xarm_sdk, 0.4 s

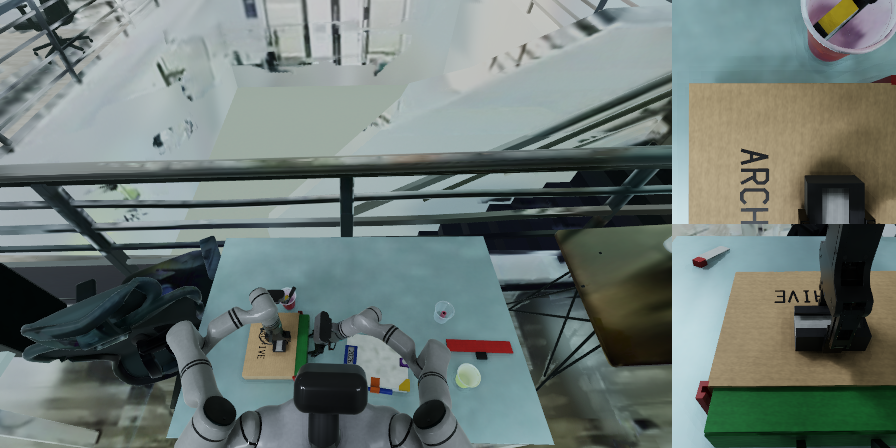R 313 84 31, 0 62 -78, 100 1 1, 58. L 313 197 68, -1 1 -100, 1 -100 -1, 44. Camera -72 -48 1233, 62 4 -78, 2 -100 -3
right.set_servo_cartesian([313.0, 83.9, 31.5, 179.5, -38.4, 90.8])
right.set_gripper_position(766)
left.set_servo_cartesian([312.9, 197.1, 68.1, -179.6, 0.3, 0.8])
left.set_gripper_position(583)

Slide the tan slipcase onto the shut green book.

right.set_servo_cartesian([313.0, 83.9, 31.5, 179.6, -38.4, 90.7])
right.set_gripper_position(780)
left.set_servo_cartesian([312.9, 167.3, 67.7, -180.1, 0.3, 0.3])
left.set_gripper_position(556)
